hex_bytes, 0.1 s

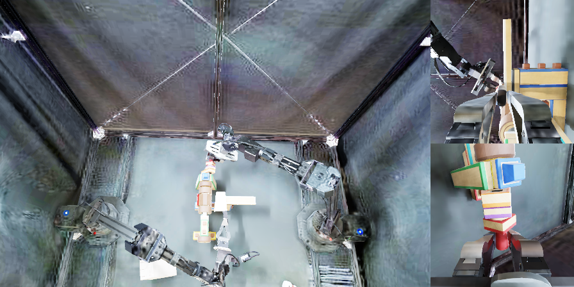R 1 1108 477, -50 86 7, -85 -51 12, 15. L 61 1116 207, 20 -2 98, -2 100 2, 10. Camera 1246, 2 90 44, 100 -2 0

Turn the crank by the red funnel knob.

800800800800800800FFF7E78088147FD7C9808FFF
